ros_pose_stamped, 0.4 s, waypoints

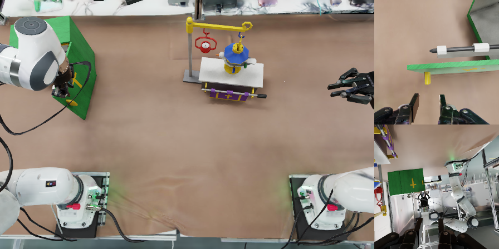R 306 -445 371, -10 97 -21, -99 -7 14, 24. L 371 507 274, 0 26 -97, 99 -17 -4, 32. Camera -38 26 1051, 32 2 -95, 0 -100 -2
right_pose: {position: {x: 0.3059, y: -0.4454, z: 0.3714}, orientation: {x: -0.538, y: 0.561, z: 0.497, w: 0.386}}
right_gripper: {position: 0.0239}
left_pose: {position: {x: 0.3712, y: 0.5073, z: 0.2745}, orientation: {x: -0.759, y: -0.638, z: -0.084, w: 0.100}}
left_gripper: {position: 0.0321}

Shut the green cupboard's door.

right_pose: {position: {x: 0.3059, y: -0.4454, z: 0.3716}, orientation: {x: -0.538, y: 0.561, z: 0.497, w: 0.386}}
right_gripper: {position: 0.0235}
left_pose: {position: {x: 0.3613, y: 0.5251, z: 0.2319}, orientation: {x: -0.735, y: -0.660, z: -0.115, w: 0.104}}
left_gripper: {position: 0.0320}
